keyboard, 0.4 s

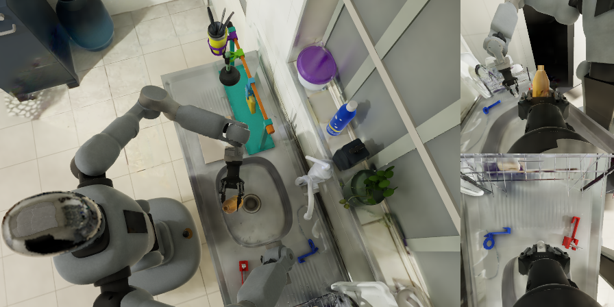R 158 1400 -30, 0 100 -1, -96 -1 -29, 25. L -2 1284 159, -7 30 -95, -97 20 14, 53. Camera 1444, 0 96 29, 100 0 0

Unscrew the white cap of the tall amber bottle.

R> f11 x25 L> x41
